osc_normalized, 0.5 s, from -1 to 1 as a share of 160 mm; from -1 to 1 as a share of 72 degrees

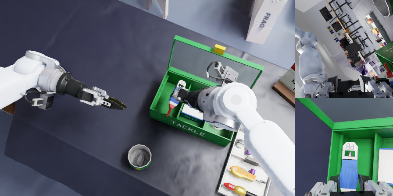R 553 48 119, 24 47 -85, 9 -88 -47, 32. L 437 178 189, 0 -100 0, 51 0 -86, 37. Camera 170 -13 1026, 35 15 -92, 38 -92 0

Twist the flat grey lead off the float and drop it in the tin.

[-0.410, -0.206, 0.077, 0.453, -0.150, 0.111, 0.56, 0.149, -0.600, -0.151, -0.004, 0.000, 0.006, 0.16]
